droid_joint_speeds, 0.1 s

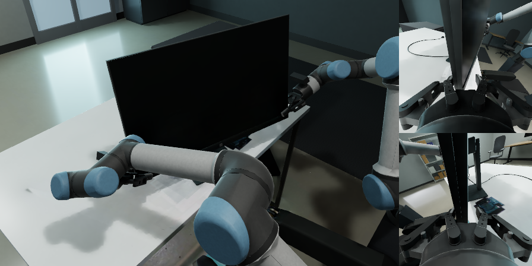R joints -218 -70 102 -87 -34 -116, 586 -285 177, 26 85 -46, 89 -40 -23, 54. L joints -166 -39 54 -76 -148 109, 730 354 168, -4 -89 -46, -97 -7 22, 54. Camera 59 808 950, 53 -59 -61, -74 -67 0

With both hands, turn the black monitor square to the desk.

[0.06, 0.19, -0.36, 0.28, -0.08, -0.16, 0.36, 0.03, -0.22, 0.45, -0.44, -0.07, -0.25, 0.36]
